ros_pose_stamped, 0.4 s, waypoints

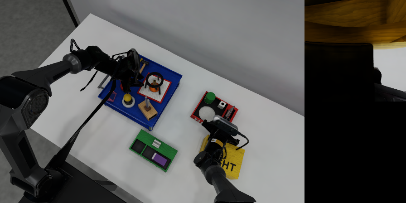R 521 -128 93, 93 -5 -36, 5 100 1, 4. L 468 236 159, 38 -55 -75, 81 58 -1, 26. Camera 167 1 835, 34 20 -92, 52 -86 0
right_pose: {position: {x: 0.5215, y: -0.1282, z: 0.0930}, orientation: {x: 0.024, y: 0.825, z: -0.013, w: 0.564}}
right_gripper: {position: 0.0037}
left_pose: {position: {x: 0.4678, y: 0.2360, z: 0.1589}, orientation: {x: 0.427, y: 0.831, z: -0.166, w: 0.316}}
left_gripper: {position: 0.0261}

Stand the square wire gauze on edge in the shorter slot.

right_pose: {position: {x: 0.5286, y: -0.1317, z: 0.0970}, orientation: {x: 0.029, y: 0.845, z: -0.013, w: 0.534}}
right_gripper: {position: 0.0000}
left_pose: {position: {x: 0.4676, y: 0.2361, z: 0.1593}, orientation: {x: 0.430, y: 0.827, z: -0.165, w: 0.321}}
left_gripper: {position: 0.0259}
